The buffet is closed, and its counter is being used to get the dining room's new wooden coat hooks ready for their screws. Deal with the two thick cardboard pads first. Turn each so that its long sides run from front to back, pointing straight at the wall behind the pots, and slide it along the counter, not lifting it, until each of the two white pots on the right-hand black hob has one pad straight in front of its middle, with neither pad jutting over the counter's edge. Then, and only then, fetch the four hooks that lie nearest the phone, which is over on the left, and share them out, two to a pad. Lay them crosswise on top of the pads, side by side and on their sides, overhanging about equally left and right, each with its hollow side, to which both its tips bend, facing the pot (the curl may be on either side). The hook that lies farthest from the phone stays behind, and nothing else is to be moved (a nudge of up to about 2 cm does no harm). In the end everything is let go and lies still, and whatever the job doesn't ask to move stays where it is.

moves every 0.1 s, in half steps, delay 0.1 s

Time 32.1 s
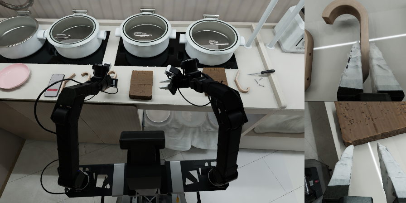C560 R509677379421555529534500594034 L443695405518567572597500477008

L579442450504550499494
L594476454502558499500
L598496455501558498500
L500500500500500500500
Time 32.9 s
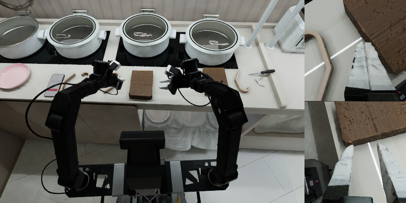C560 R509677379421555529534500594034 L460685395546564561580500440000

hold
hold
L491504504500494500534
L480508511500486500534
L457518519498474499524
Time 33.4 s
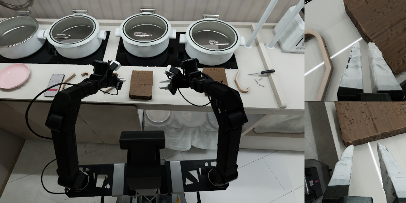C560 R509677379421555529534500594034 L459685395544564562581501442018

L440522527498464499506
L428538534498458499500
L429548538498456499500
L456562529498472501500
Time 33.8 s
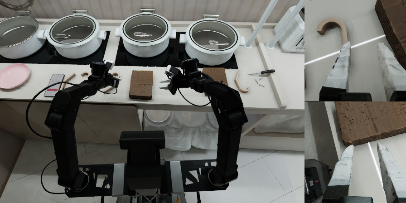C560 R509677379421555529534500594034 L448689401528564572593499464033

L486566521498492501500
L499562512
L500554508
L501542504
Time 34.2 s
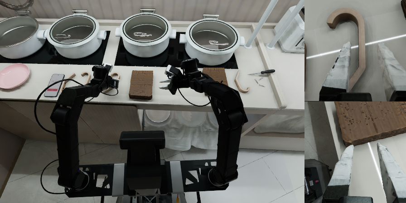C560 R509677379421555529534500594034 L445699405522564574596500472033

L501536504
L499524502498500499467
L500514500498500499467
L500504500500498500481
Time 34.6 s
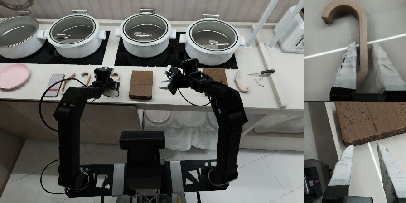C560 R509677379421555529534500594034 L445705406522565573596500472014

L500502500500498500491
L501502498500500500491
L501504498500500500491
hold
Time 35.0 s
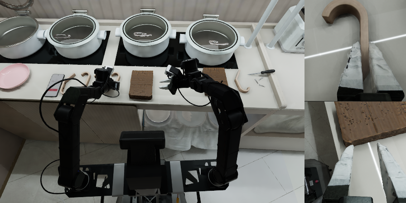C560 R509677379421555529534500594034 L445704406522564574596499472009

L501504498
L501504498
L501504498
L499486496
L498470493
L496438484
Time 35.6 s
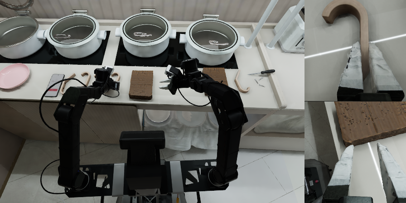C560 R509677379421555529534500594034 L445705406521565573596499472009

L494406477
L519388468505518497491
L546392457507534498491
L571434456504544499491
